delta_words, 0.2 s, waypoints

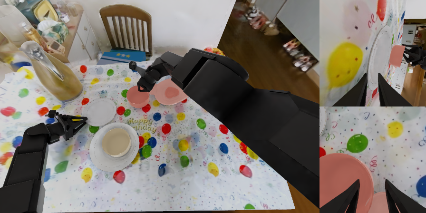R -86 558 440, -48 87 12, 35 7 93, 41. L -334 579 267, 64 48 61, 33 -88 34, 17. Base. Camera 603, 0 86 51, 100 0 0

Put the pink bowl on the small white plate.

R down 2 open 1 L up 2 away 2 tipaway 0 open 1 B500500500
